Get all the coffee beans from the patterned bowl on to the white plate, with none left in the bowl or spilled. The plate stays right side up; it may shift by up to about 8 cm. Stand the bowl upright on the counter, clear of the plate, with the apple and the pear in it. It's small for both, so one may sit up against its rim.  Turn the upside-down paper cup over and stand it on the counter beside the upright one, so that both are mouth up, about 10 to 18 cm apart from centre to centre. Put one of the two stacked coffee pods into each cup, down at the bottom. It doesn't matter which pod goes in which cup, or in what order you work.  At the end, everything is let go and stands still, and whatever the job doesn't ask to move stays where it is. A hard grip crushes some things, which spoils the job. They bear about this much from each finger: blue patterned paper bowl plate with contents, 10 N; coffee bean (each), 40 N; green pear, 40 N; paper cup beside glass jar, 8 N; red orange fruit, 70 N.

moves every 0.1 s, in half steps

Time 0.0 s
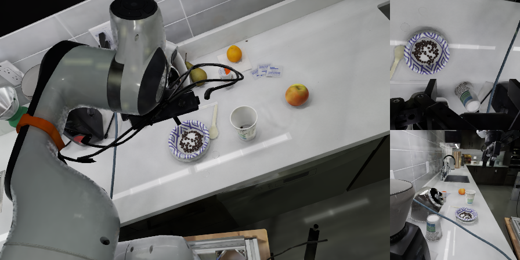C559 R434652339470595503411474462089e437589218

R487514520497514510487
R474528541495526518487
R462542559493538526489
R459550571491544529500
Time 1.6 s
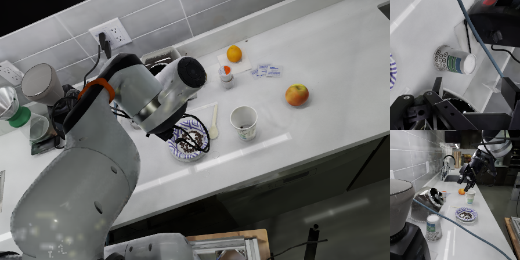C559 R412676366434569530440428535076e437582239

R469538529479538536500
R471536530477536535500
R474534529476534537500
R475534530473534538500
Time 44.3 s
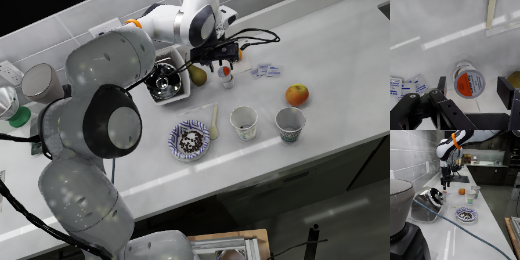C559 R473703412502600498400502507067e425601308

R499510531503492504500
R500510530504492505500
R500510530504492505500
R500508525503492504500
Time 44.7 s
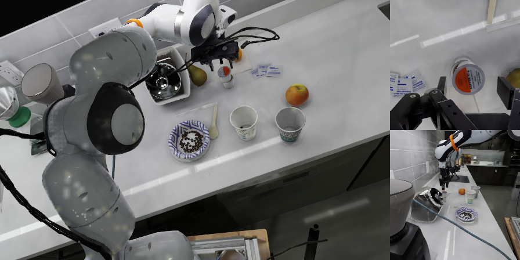C559 R472704415501600498400502505067e425603310

R501504521504494502500
R501500516504496502500
R500498513504496505500
R501498512504496505500
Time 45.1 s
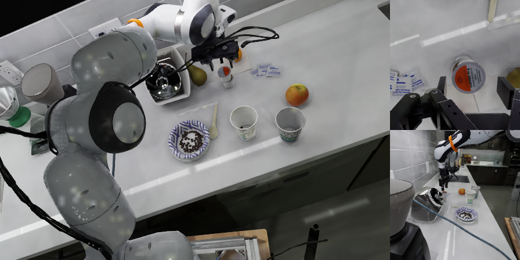C559 R472705416501600498400502504067e425604311

R501498512504496505500
R502498510
R502500505
hold
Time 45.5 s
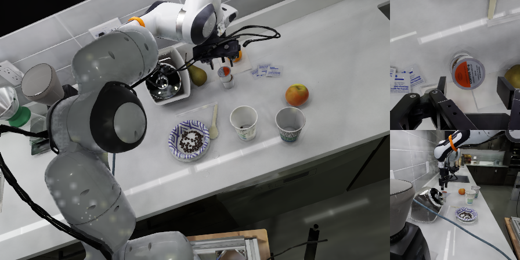C559 R472705417500600500400500502067e425604311

hold
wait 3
R500516500
R502532501
R502542501
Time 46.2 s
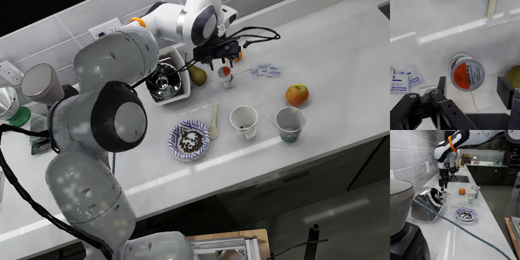C559 R472707417499600499400499502067e425605312

R504544502
R504538500
R504528500
R503516499
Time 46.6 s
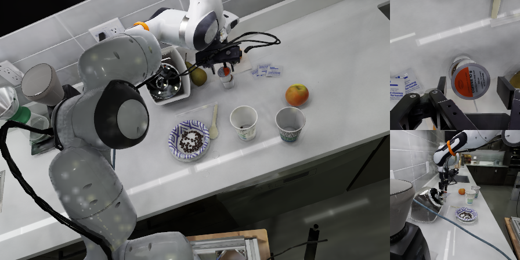C559 R472712417499600499400500502067e425607314

R503508499
hold
hold
R501500498503500499476
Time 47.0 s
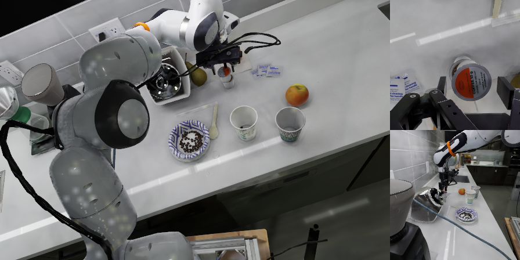C559 R473713417500600499400500502065e425608315

R501500498503500499476
R499502497503500499479
R498502495501500498489
R497502492500500500495
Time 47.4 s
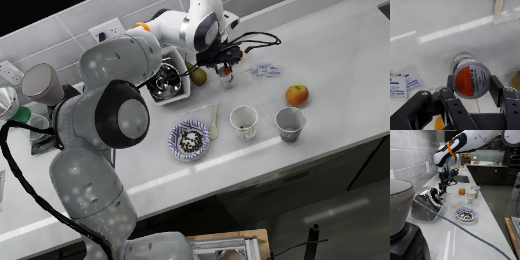C559 R473713418500600500400500502048e425608315

R497502492500500500495
R496502491500500500495
R496502491
R497502494
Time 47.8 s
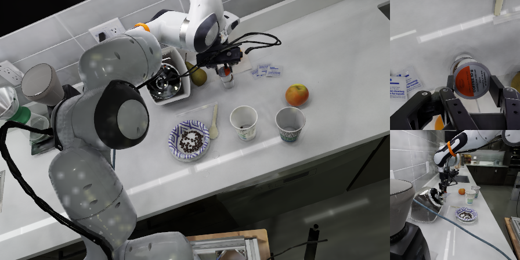C559 R473713417500600501400500502048e425607314

R497502494
R496502495
R497472494
R499444493
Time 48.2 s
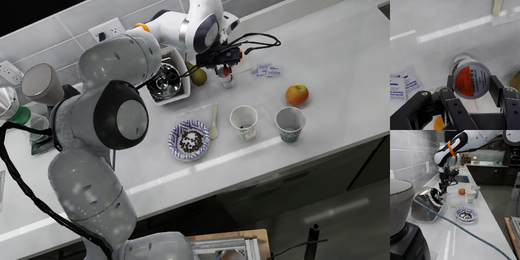C559 R473712417500600501400500502048e425607314

R501416464498506499490
R504394437498512499490
R505386403498518499490
R503386382497522501490
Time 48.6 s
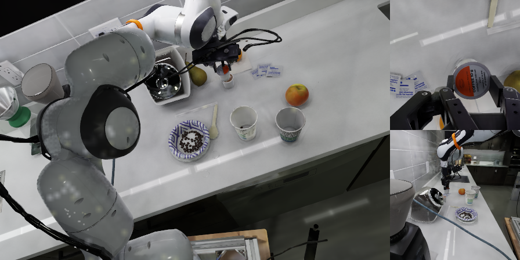C559 R473701410501600500400501505048e425599305

R501404377497524501490
R501422381499526502490
R501436390499526502490
R507450395502528501490
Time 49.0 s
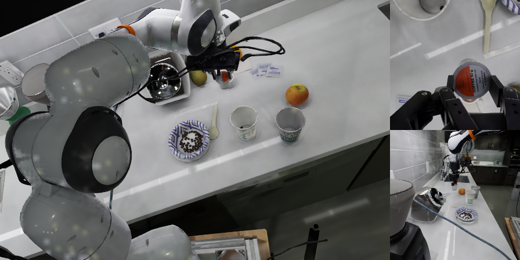C559 R474692395500600499401500514048e426589291

R513460401502530501490
R520464405503530499490
R528472408505532498490
R534478414505534498490
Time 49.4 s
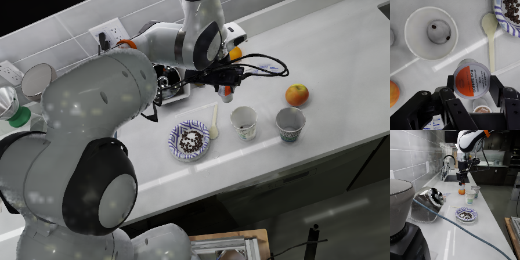C559 R476690378500600497404501527048e433584276

R534482421507534499490
R531482441507528499490
R535486459507526499490
R542490472505524498490
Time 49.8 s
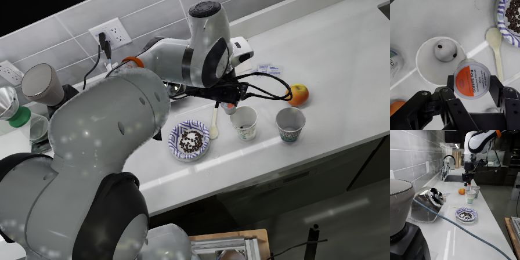C559 R478691368498600498407499537048e438582266

R547494479505524496490
R550494486503524495490
R548492489503522495490
R547488493503520495490
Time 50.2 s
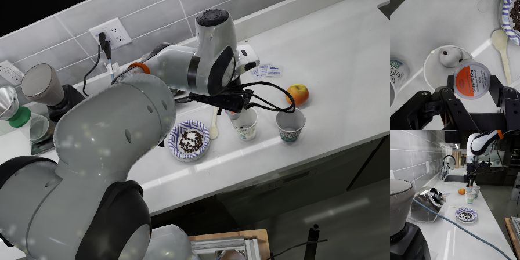C559 R480694365497600498410498543048e439582264

R546488495504518493490
R546486495504518493490
R544486494503516495490
R543484495503516495490
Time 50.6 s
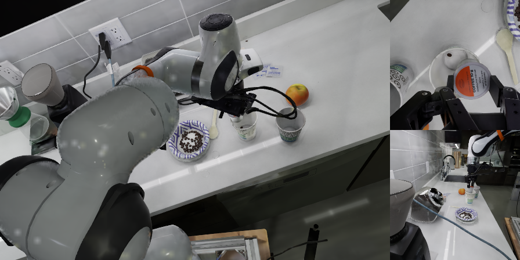C559 R482695363498600498412499547048e439582264

R538480500503514495490
R537478503503512495490
R534476504503510495490
R533476506503510495490
R533476506503510495490
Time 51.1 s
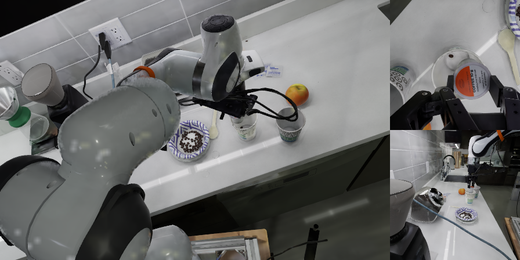C559 R483696363498600499412499548048e439582263

R533476506503510495490
R529476504503508495490
R522480505502506496490
R513486505
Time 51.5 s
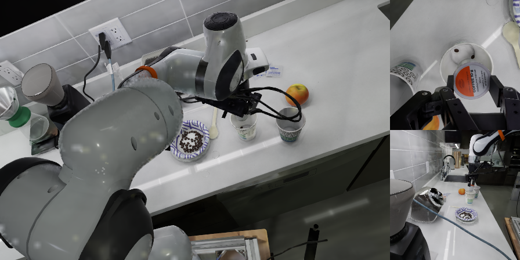C559 R487693363500600501414500552048e440582262

R505494503
hold
hold
R498502499
R498502499
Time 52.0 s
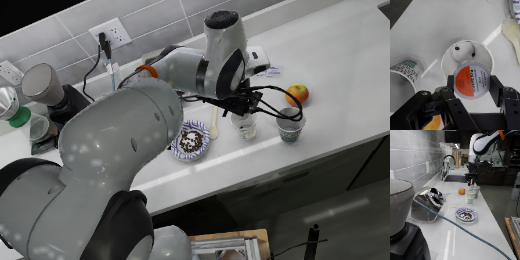C559 R487693363500600501415499552048e440582262

hold
hold
hold
hold
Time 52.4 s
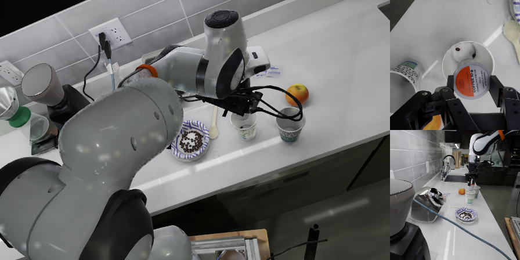C559 R487693363500600500415500552048e440582262

hold
hold
hold
hold
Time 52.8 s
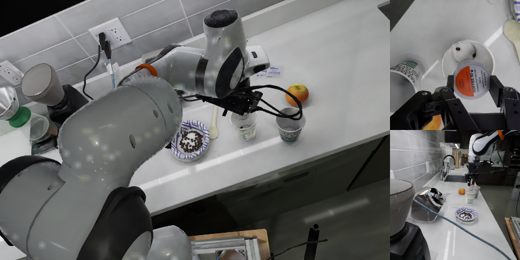C559 R487693364500600500415501552048e439582263

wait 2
R496516498
R496534498
R496552498
R496568500
R497574501
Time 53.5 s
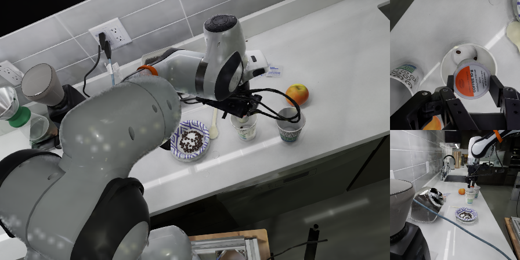C559 R487698363501600498415502553048e438582267

R501576503
R504568502
R504558500
R504540500
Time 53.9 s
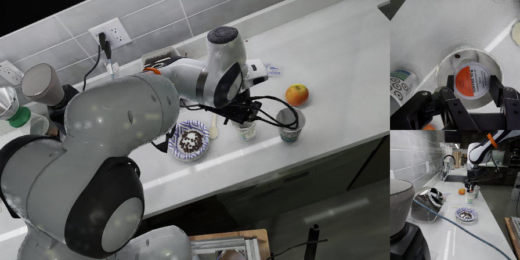C559 R486707363501600497415502553048e436583273

R504526500506498501490
R504514500506498501514
R503510499507498504500
R501508498507498504500
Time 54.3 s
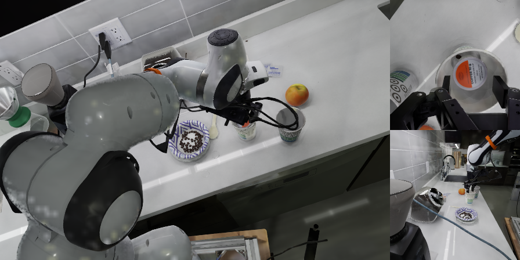C559 R487708363501600497415503552057e435583275

R503508499507498504493
R501508498505500503488
R497508496504500502491
R496504498
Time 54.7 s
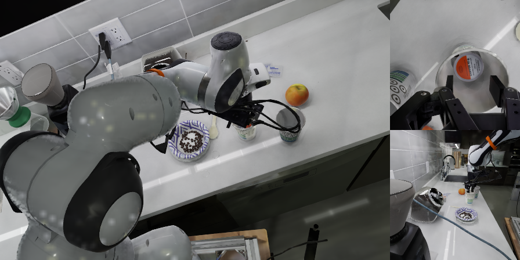C559 R487709363500600499415501552050e435583275

hold
hold
R499496502
R497496501
R497496501
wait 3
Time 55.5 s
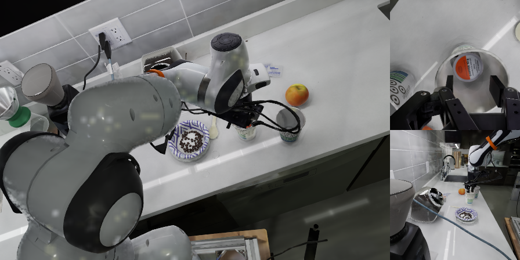C559 R487709363500600500415500552050e435583274

hold
hold
R498470499
R498440499
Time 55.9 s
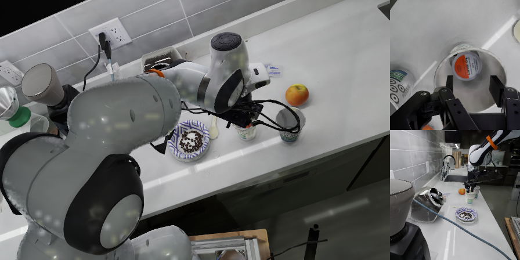C559 R487708364500600501414499552050e436583273

R494428524498498499517
R491424547498498499517
R488434562496498498514
R485454576494496495500
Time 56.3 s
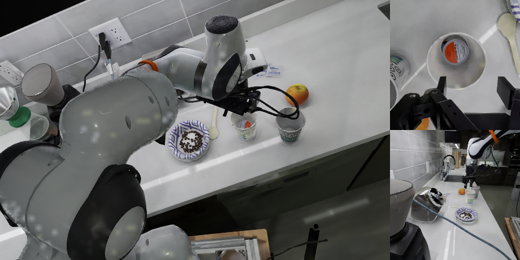C559 R485699369498600503413497549067e437582270

R484472587493494496500
R486488596491490495500
R495500574489492494500
R498510578490486493500
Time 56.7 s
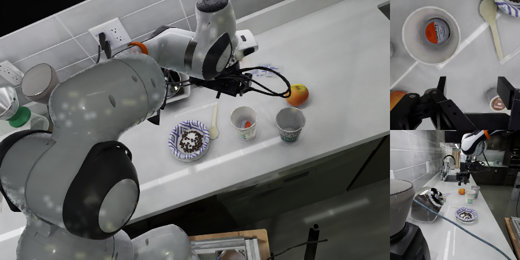C559 R481693380497600504411496546067e433584277

R497512584490482493500
R493512596491478495500
R499512576491482495500
R500526577491480495500
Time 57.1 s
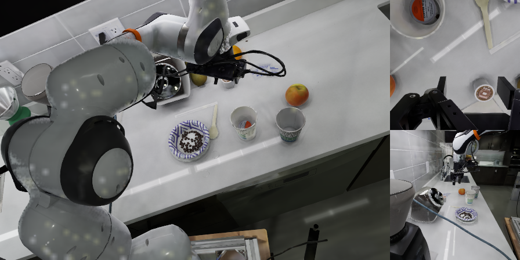C559 R477693393499600503407498536067e428588288

R501536580491476495500
R498544589493472496500
R501540571492480498500
R501556568492478498500
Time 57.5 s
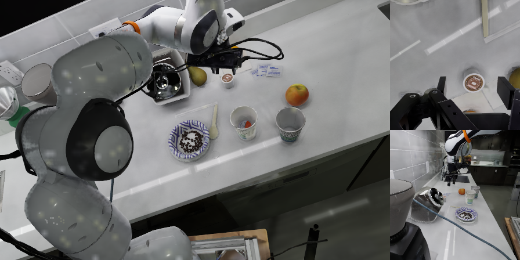C559 R475695403499600503403499525067e426593298

R501570568492474498500
R498578569492472498500
R501570559492478498500
R504572549492482498500
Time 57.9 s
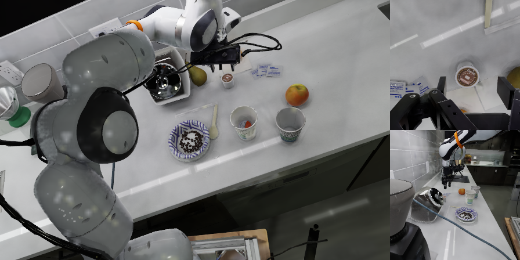C559 R473703411500600502401500513067e424599306

R505568539494486499500
R506564532496488500500
R506560528496490500500
R507554526496492500500
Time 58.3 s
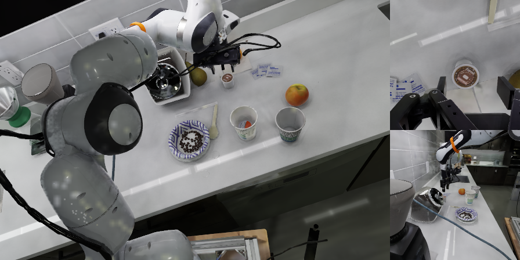C559 R473708414500600501400500507067e424603310

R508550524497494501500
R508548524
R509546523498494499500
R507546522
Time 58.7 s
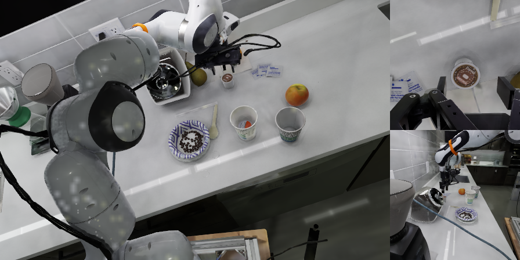C559 R473711415500600501400500505067e424605312

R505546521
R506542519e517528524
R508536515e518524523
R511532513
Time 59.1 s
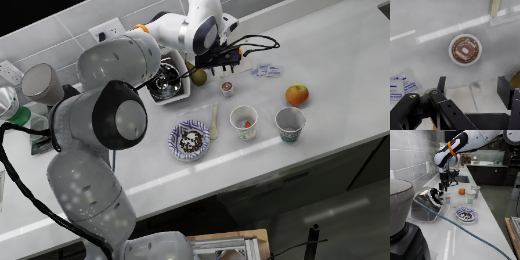C559 R472713417500600501400500504067e425606313

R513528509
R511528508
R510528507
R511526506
